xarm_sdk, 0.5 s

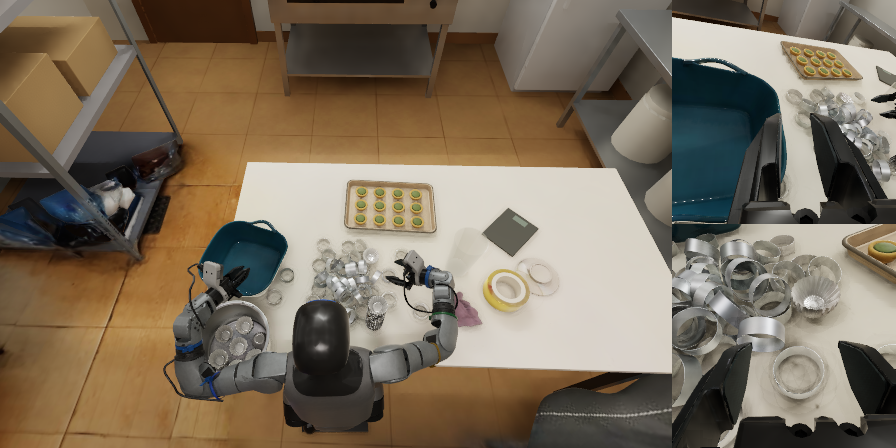R 332 -207 62, 46 77 -44, 84 -54 -8, 63. L 272 234 212, 80 -54 -25, -45 -83 34, 20. Camera -193 -20 1123, 56 -1 -83, -3 -100 -1
right.set_servo_cartesian([332.1, -207.2, 62.2, -170.0, -63.6, 48.2])
right.set_gripper_position(650)
left.set_servo_cartesian([271.8, 234.1, 212.0, 126.8, -64.8, 22.0])
left.set_gripper_position(208)

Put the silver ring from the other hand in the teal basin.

right.set_servo_cartesian([332.9, -214.5, 45.8, -178.8, -62.2, 63.2])
right.set_gripper_position(655)
left.set_servo_cartesian([272.0, 234.1, 212.2, 126.8, -64.8, 22.0])
left.set_gripper_position(209)
